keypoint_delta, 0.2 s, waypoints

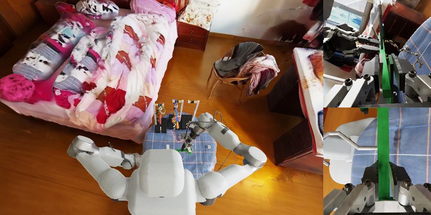R 135 1228 406, -45 79 -41, -5 44 90, 16. L 39 1223 371, 97 9 23, 2 90 -43, 17. Camera 1442, -1 84 54, 100 1 0

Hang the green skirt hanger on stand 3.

R500500500499508514501494485 L500501500500485507500516492
